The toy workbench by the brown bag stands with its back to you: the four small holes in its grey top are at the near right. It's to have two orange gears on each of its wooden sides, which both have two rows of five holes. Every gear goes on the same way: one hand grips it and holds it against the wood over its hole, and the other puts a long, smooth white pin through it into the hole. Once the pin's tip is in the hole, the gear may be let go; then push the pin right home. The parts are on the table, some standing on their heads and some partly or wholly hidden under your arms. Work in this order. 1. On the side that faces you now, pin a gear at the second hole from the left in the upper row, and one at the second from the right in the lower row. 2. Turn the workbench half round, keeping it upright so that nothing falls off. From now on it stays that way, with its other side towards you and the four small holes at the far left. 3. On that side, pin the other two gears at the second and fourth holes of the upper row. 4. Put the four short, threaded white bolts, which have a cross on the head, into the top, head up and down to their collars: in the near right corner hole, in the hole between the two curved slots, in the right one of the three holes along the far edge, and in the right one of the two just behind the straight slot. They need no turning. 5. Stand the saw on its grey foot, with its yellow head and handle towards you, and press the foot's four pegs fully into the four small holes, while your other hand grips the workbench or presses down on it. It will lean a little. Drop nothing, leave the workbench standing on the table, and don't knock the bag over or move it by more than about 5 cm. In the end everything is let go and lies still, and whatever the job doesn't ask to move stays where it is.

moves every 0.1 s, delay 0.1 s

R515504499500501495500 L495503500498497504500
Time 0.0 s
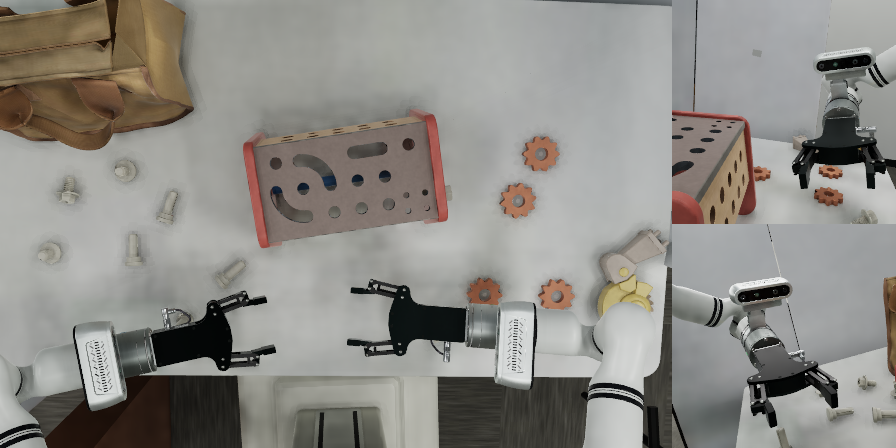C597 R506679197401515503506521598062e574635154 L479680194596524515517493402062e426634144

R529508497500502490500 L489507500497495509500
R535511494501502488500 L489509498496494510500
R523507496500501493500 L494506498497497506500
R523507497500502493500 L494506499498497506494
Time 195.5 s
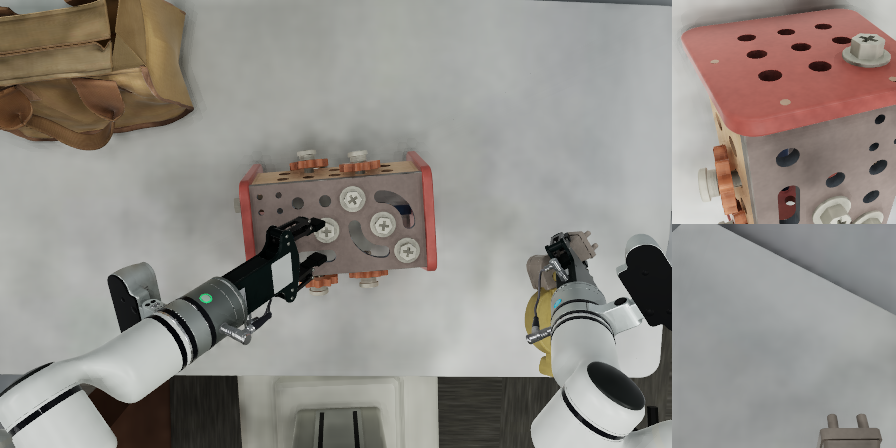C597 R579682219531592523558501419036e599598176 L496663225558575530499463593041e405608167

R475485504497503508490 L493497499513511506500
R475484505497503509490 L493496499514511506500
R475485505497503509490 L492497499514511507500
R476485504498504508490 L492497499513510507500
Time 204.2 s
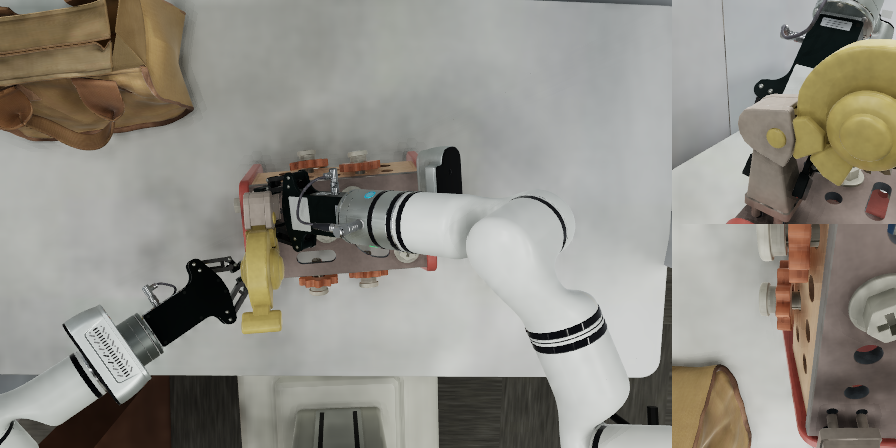C597 R479667234429570499511510401036e560605187 L476672216575546547553500415009e388595151

R502511500
R500500500500500500490
R500500500
hold
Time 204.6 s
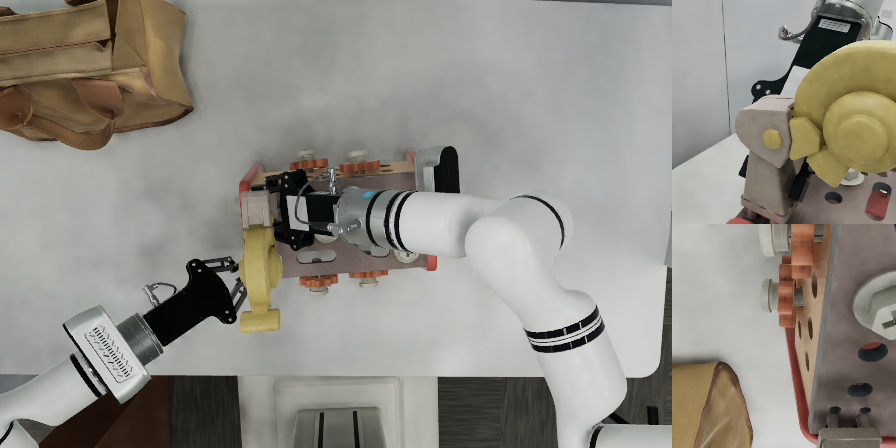C597 R478667234428570499511510401036e560605187 L476672216575546547553500415009e388595151

hold
hold
hold
R502499500
R502497500
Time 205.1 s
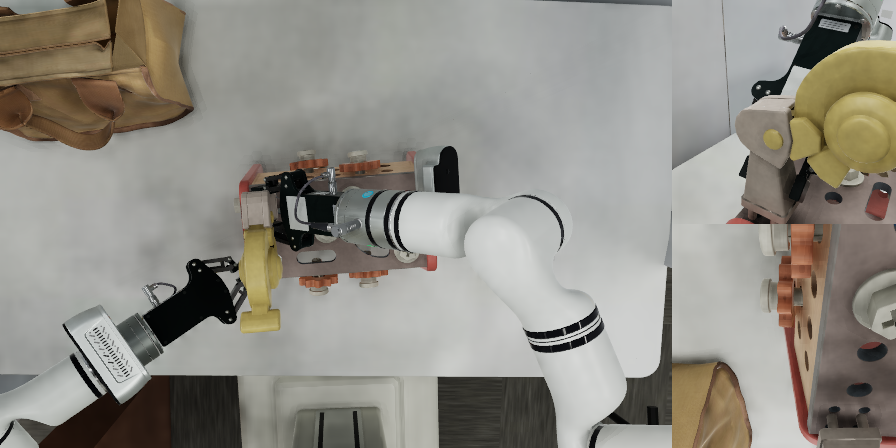C597 R478667234428570499511510401036e560605187 L476672216575546547553500415009e388595151

R504496500
R505495500500500499490
R504496500
R501497500
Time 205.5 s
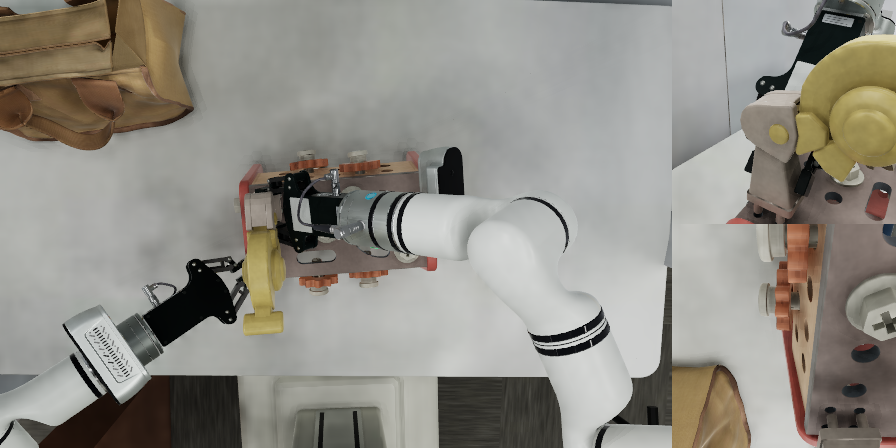C597 R479666234429571499512510401036e561605187 L476672216575546547553500415009e388595151

hold
hold
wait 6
R500502501
R500504501500500499490
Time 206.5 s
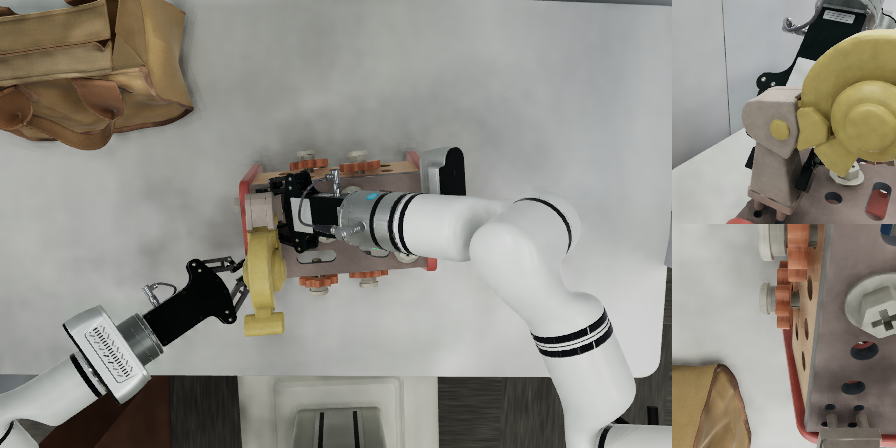C597 R480666234429571499511510401036e561605187 L476672216575546547553500415009e388595151

R499504499
R498503498
R499503499
R499502500
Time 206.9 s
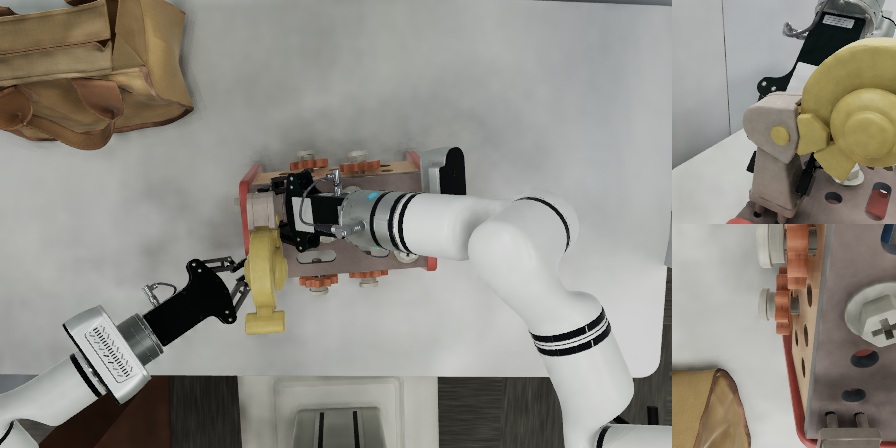C597 R480667234430571499511510401036e561605187 L476672216575546547553500415009e388595151

R499502501
R499502502
R499503501
R499503499
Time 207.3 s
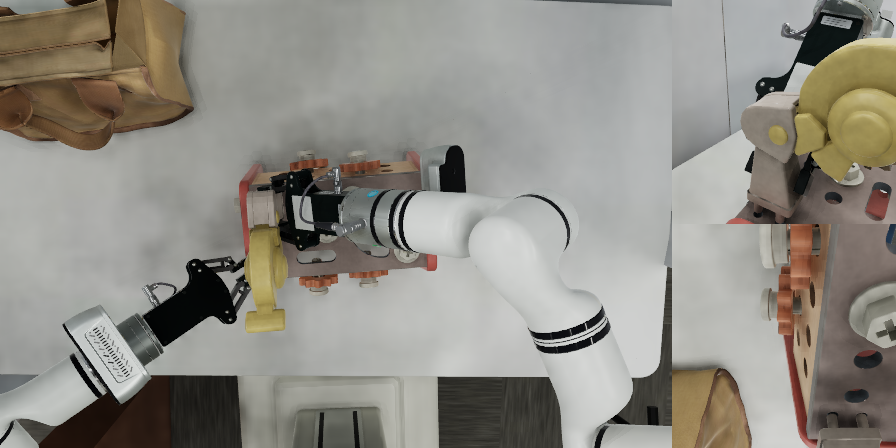C597 R480667234430571499511510401036e561604187 L476672216575546547553500415009e388595151

R500503498
R500503498
R501504498
R501503498
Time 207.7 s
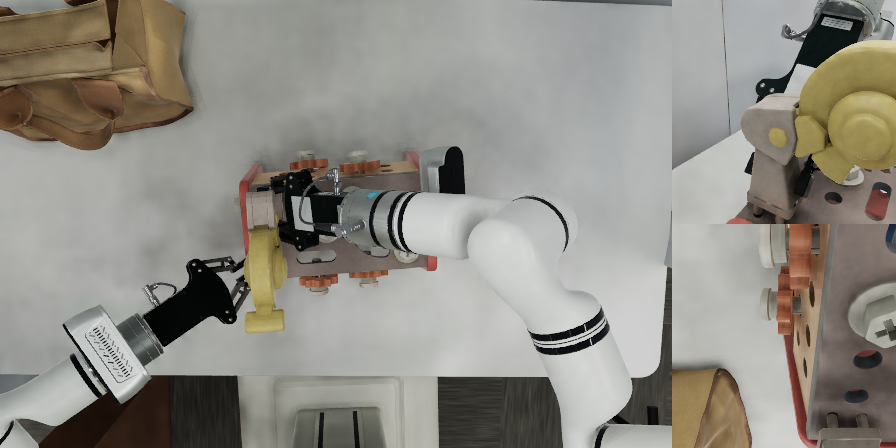C597 R480667234430571499511510401036e561605187 L476672216575546547553500415009e388595151

R500503499
R500503500
R500503501
R500503501
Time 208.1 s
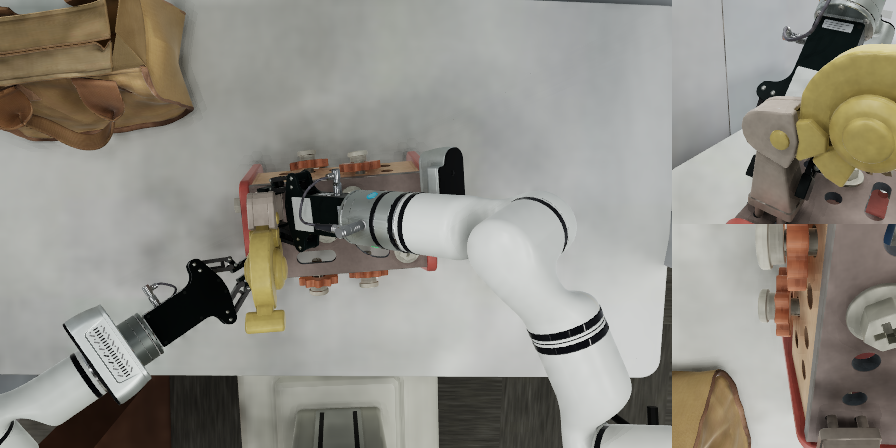C597 R480668234430571499511510401036e561605187 L476672216575546547553500415009e388595151

R500503500
R500503499
R500505500
R500507500
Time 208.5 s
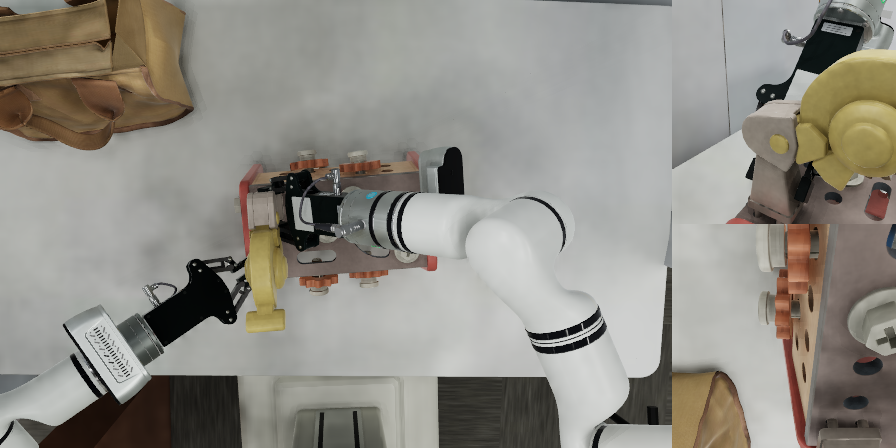C597 R480669234430571499512510401036e561605187 L476672216575546547553500415009e388595151

R500505500
R500502500
hold
R500502500
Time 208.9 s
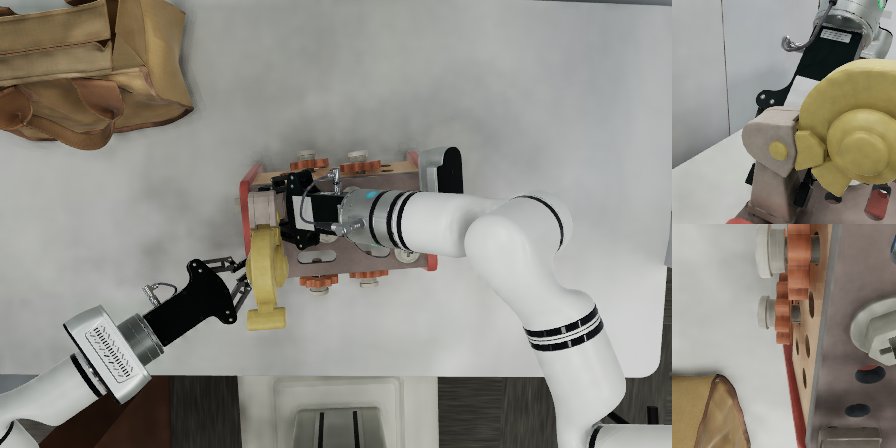C597 R480670234430571499511510401036e560605187 L476672216575546547553500415009e388595151

R500502500
hold
hold
hold
R500502500500500500505
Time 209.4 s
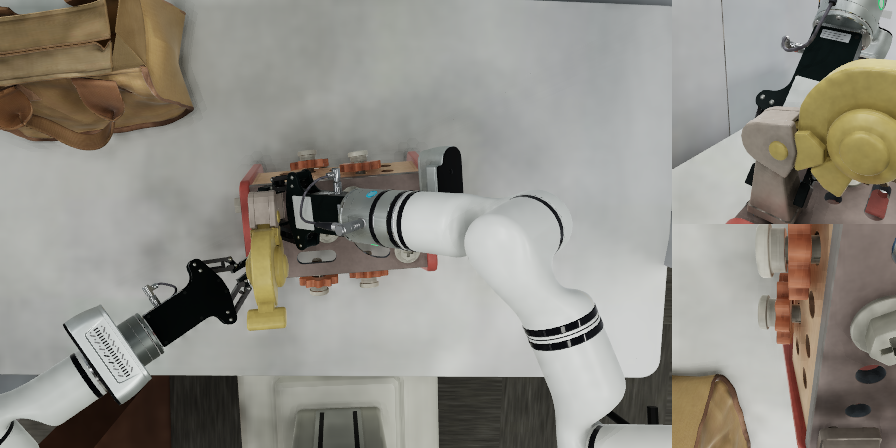C597 R480670234430571499511510401036e560605187 L476672216575546547553500415009e388595151

hold
hold
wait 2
R500503500500500499507
R500504500
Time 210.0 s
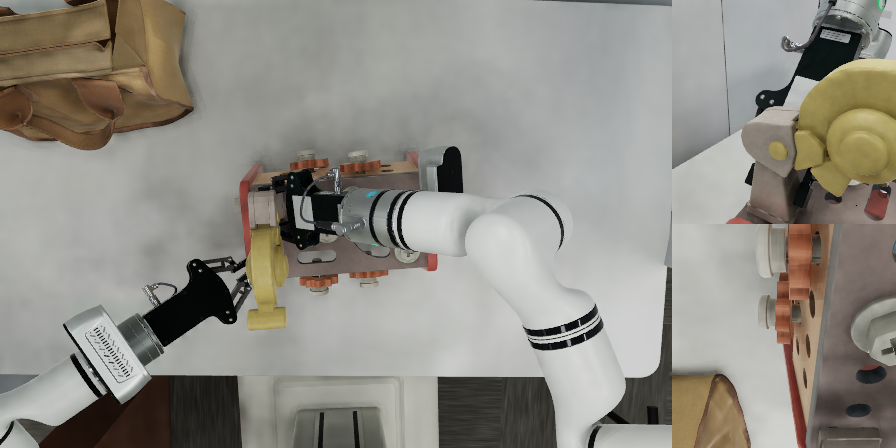C597 R480670234430571499511510401036e560605187 L476672216575546547553500415009e388595151

R500505499
R500506499
R501507500
R501508499
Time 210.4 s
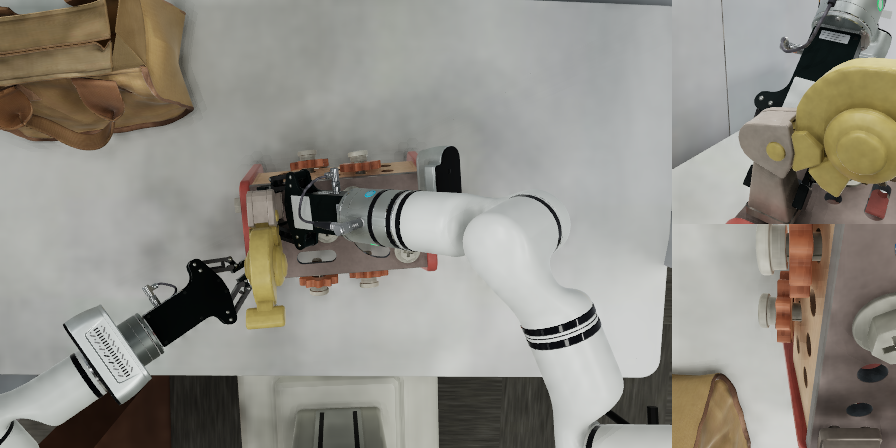C597 R479670234429571499511510401037e559605187 L476672216575546547553500415009e388595151

R501508499
R502508499
R502507499
R502507499
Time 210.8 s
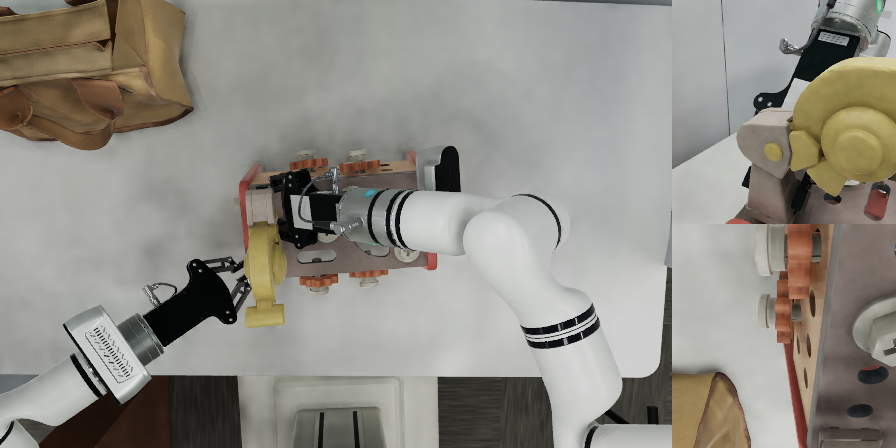C597 R479670234429570499511510401037e559605187 L476672216575546547553500415009e388595151

R502507499
R502507499
R502507499
R502507499
R502507499500500499514
R502507499500500499506
R501503499
hold
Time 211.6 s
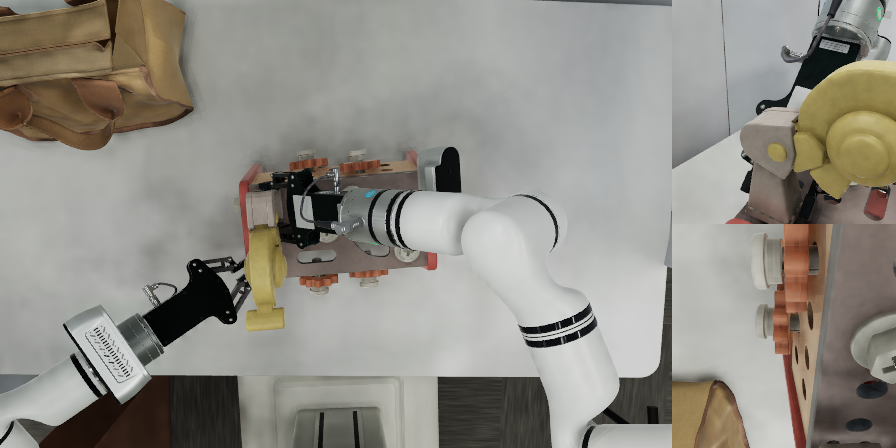C597 R480672234430571499511510401045e559606187 L476672216575546547553500415009e388595151

hold
hold
hold
R500500500500500500511 L499501499
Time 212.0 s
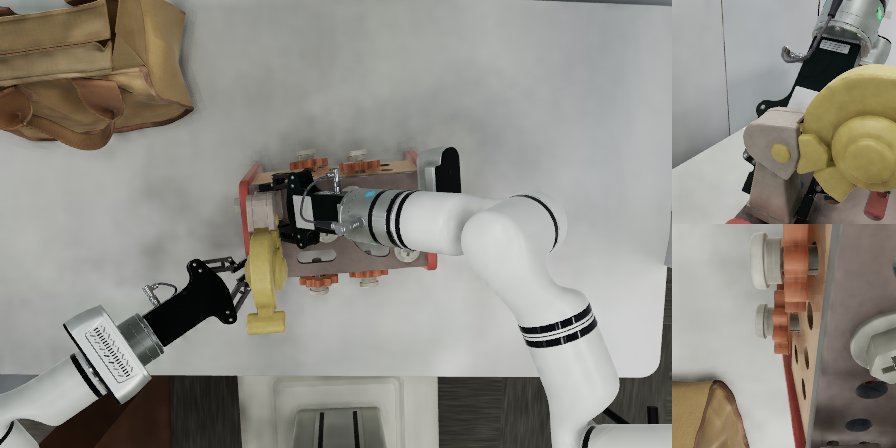C597 R480672234430571499511510401043e559606187 L476672216575546547553500415009e388595151

R500500500500500500511 L499500499
R507494500500499500507 L498493499
R514487500 L497487499
R521483501 L487481495501500500519
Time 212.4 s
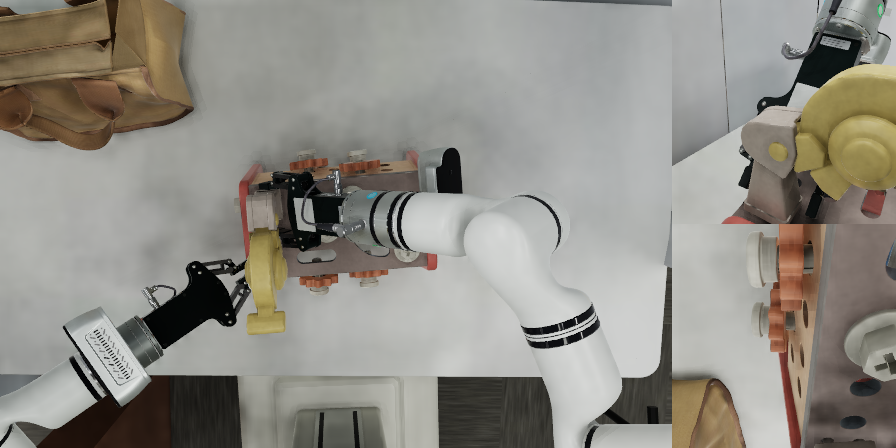C597 R481671233430571498512509401053e560606187 L476671215575547546553500415009e387593150

R523485500 L479479492501500499519
R519490500 L480485493501500500511
R517492498501501499508 L484489493501500500536
R517493496501501499508 L486489492501500499535
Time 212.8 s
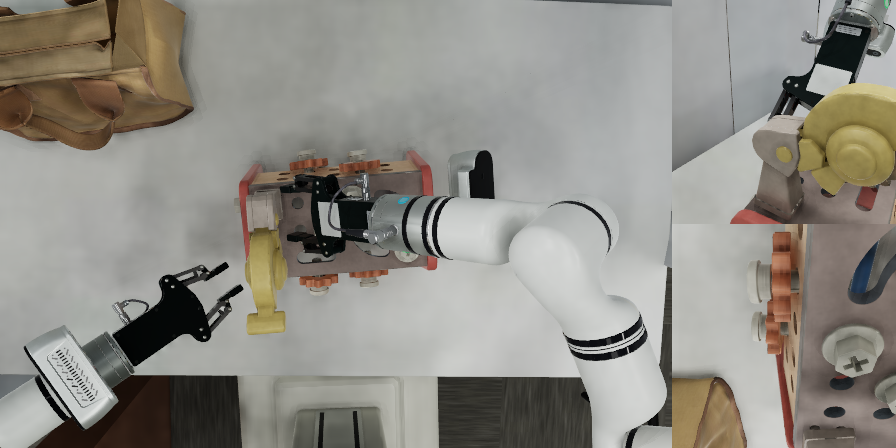C597 R488665232430571498512510401055e569607186 L469666212575547547553500415033e384586147

R518495497500501500505 L487491493500500499522
R515495498 L491492495500501499505
R511495499 L493492497
R508495500 L493493498
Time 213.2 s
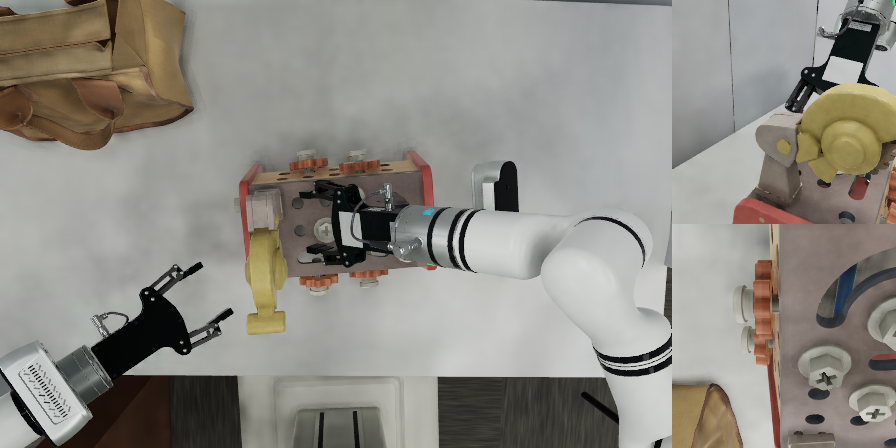C597 R493664230430572499512510401061e575608184 L464664209575547546553499415061e383582144

R507495499 L495494498
R506495499 L495495498
R506495500 L496494498
R506496500 L496494498
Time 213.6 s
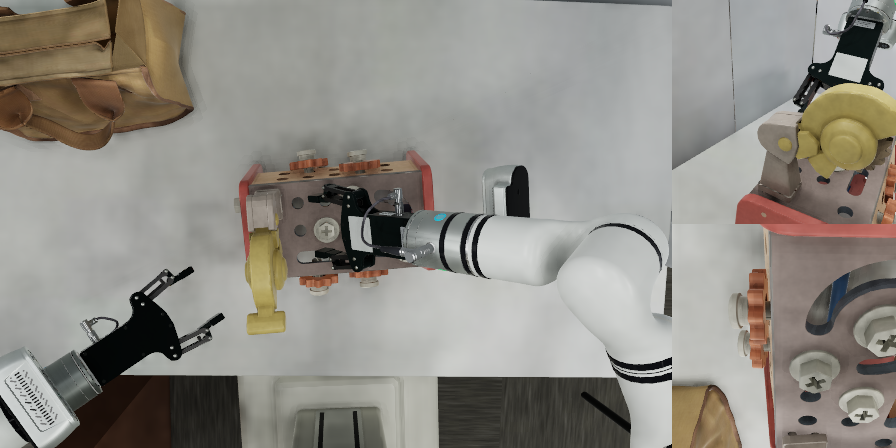C597 R496663229430572499512510401061e577609183 L461663208575547546552499415061e382580143

R506496500 L496494498
R504496501 L499495499
R502497502 L500496501
R500497502 L501496501
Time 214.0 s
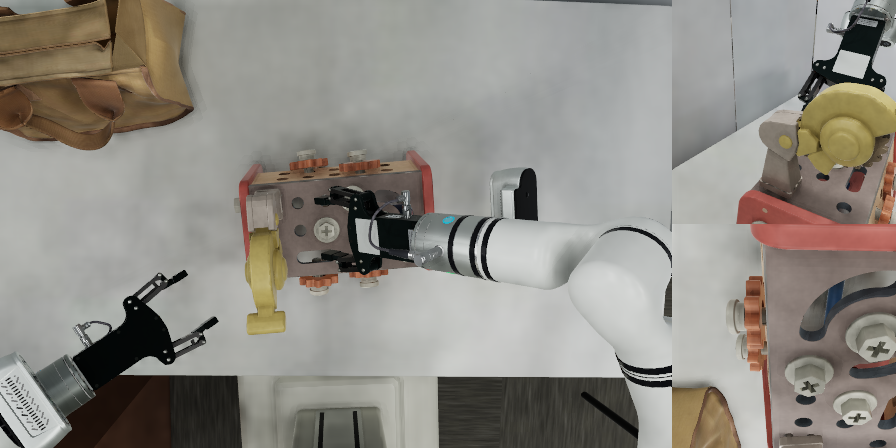C597 R498662228430572499512509401061e579609182 L460662207575547546553499415061e382579143

R500497502 L501496501
R500497502 L502496501
R500497502 L502496501
R500498501 L501497501
L501497501
L500498501
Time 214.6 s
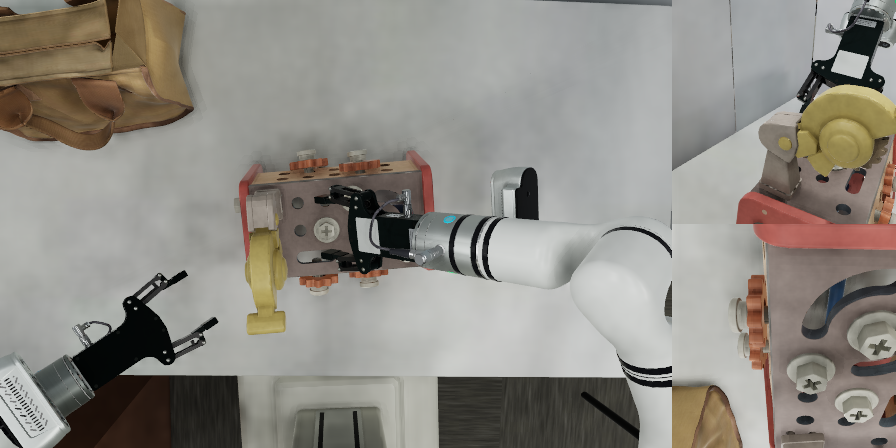C597 R498662229430571499511510401061e579609182 L460662207575547546552499415061e382579143

hold
hold
hold
hold
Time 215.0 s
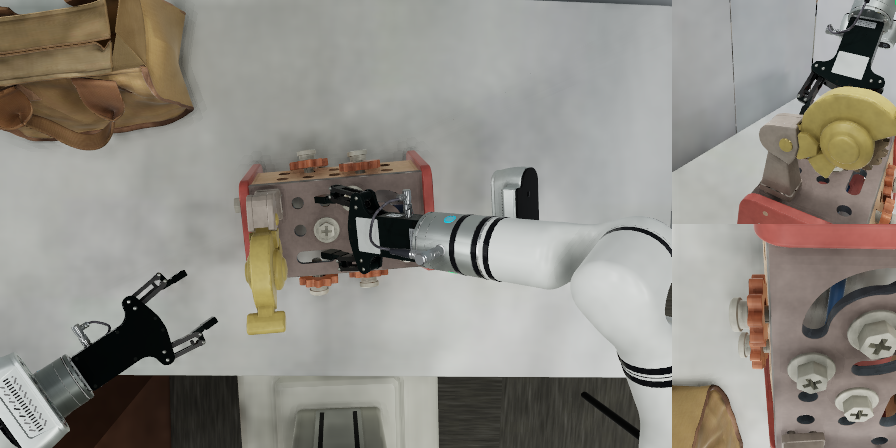C597 R498662229430571499511510401061e579609182 L460662207575547546552500415061e382579143

hold
hold
hold
hold
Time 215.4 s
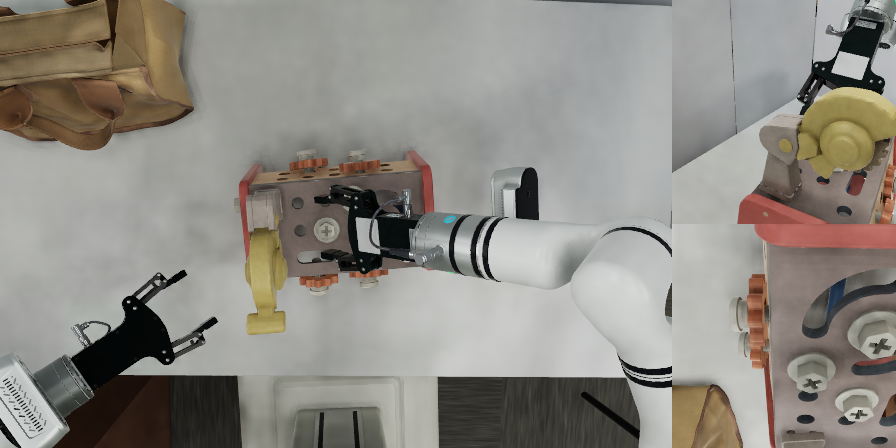C597 R498662229430571499511510401061e579609182 L460662208575547546552500415061e382579143

hold
hold
hold
hold
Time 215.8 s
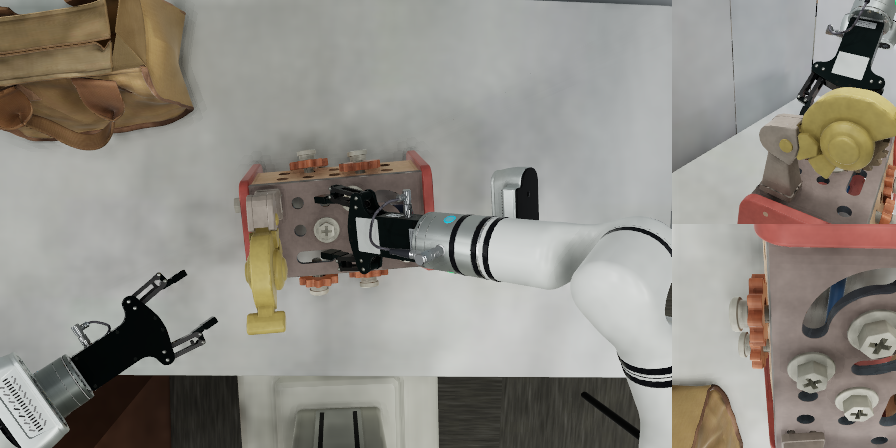C597 R498662229430571499511510401061e579609182 L460662208575547546552500415061e382579143

done
